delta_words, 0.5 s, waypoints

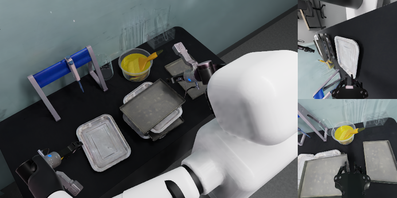R 107 952 724, -46 75 47, 82 15 55, 29. L -301 1021 415, 40 65 65, -60 72 -35, 14. Camera 1103, 0 84 54, 100 0 0

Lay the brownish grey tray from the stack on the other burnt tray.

R right 1 up 3 near 16 tipaway 1 ccw 4 tipright 4 open 1 L right 12 up 21 away 3 tipnear 1 close 1
